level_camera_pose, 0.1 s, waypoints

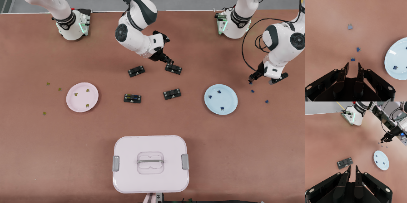R 72 885 553, 60 79 12, 63 -37 -68, 19. L 548 984 493, -3 100 2, -89 -2 -46, 35. Camera 1034, -2 94 35, 100 2 0
R518721388560579512563463432019 L637746373497600502411498454035

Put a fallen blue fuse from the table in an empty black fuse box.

R518721388560579512562463431018 L640748371500600500413500450035
